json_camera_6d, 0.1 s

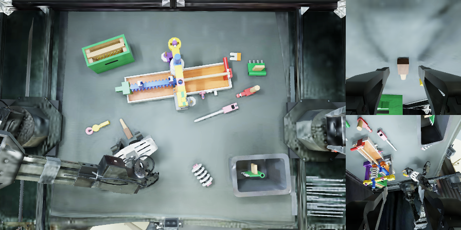R 299 31 389, -67 5 74, -13 97 -19, 53. L -146 71 693, -24 -37 90, -87 49 -3, 44. Camera 717, 0 -7 -100
{"right": {"position": [0.299, 0.031, 0.389], "rotation": [0.731, 0.225, 0.644, -0.133, 0.973, -0.189], "gripper": 0.053}, "left": {"position": [-0.146, 0.071, 0.693], "rotation": [0.423, 0.792, 0.439, -0.873, 0.486, -0.035], "gripper": 0.044}}

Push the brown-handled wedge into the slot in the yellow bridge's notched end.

{"right": {"position": [0.295, 0.031, 0.384], "rotation": [0.723, 0.231, 0.652, -0.136, 0.972, -0.193], "gripper": 0.054}, "left": {"position": [-0.147, 0.068, 0.698], "rotation": [0.434, 0.786, 0.441, -0.868, 0.496, -0.031], "gripper": 0.044}}
